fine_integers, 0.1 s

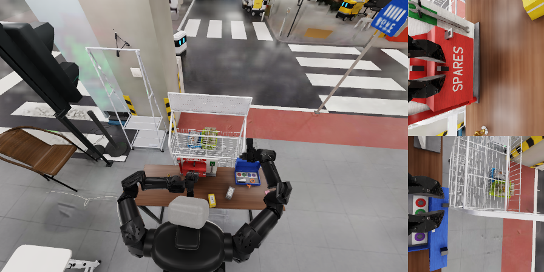R 629 -366 240, 46 1 -89, 2 -100 0, 25. L 481 34 223, 64 -1 -76, 1 100 0, 25. Camera -45 -56 1357, 62 2 -79, 5 -100 1
62894,-36579,24032,-30452,-366,-7455,2467,48089,3446,22255,141,24405,-28,2527

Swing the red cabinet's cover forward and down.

62886,-36579,24022,-30470,-365,-7449,2628,48087,3445,22253,142,24406,-28,2024
